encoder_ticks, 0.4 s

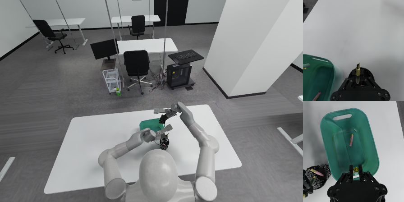R joints 84 24 -72 -58 17 32 77, 567 -51 220, 10 49 -87, 100 -3 9, 13. L joints -63 23 67 -104 -74 62 14, 434 -99 180, 36 -59 -73, -89 -44 -8, 10. Camera -74 37 1202, 68 -1 -73, -3 -100 -1
3006,2325,1226,1384,2239,2414,2926,13,1329,2313,2816,863,1208,2759,2203,10

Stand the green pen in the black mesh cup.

3006,2326,1225,1384,2240,2415,2924,0,1326,2312,2820,865,1202,2754,2205,0
